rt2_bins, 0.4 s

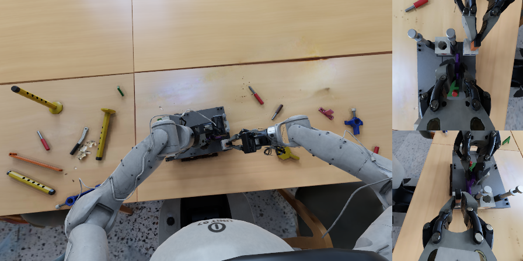R 338 -114 117, -2 89 -46, 100 6 6, 13. L 372 -44 116, 9 -66 -75, -99 -11 -2, 10. Camera 238 32 909, 20 -2 -98, -9 -100 0

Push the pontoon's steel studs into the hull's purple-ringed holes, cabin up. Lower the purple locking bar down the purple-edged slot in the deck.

0 128 128 128 128 128 128 255 128 128 122 128 128 128 255
